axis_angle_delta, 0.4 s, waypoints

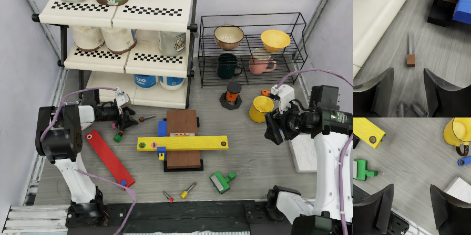R 211 -289 223, 54 38 -75, 57 -82 0, 56. L 384 197 43, 32 -86 -39, -94 -34 -1, 46. Camera -193 21 953, 53 0 -85, -2 -100 -1

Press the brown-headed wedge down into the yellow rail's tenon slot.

right position: 0.1 0.0 0.1; rotation: -0.88 0.43 0.22 0.4; gripper: 5.6
left position: 0.2 -1.5 -1.9; rotation: 0.17 0.42 0.89 1.9; gripper: 4.5
